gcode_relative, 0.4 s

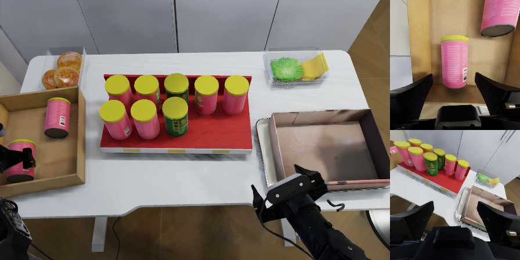R 212 -175 222, 80 21 -57, 39 -90 21, 99. L 296 507 80, 18 11 -98, 25 -97 -6, 94. Camera -7 1 846, 48 1 -88, 1 -100 0

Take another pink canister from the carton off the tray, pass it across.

T1 G91 G1 X-4.8 Y30.9 Z-7.5 A0.2 B11.0 C1.2 S99.5
T2 G91 G1 X-0.3 Y2.1 Z-34.2 A0.0 B0.0 C0.3 S88.1
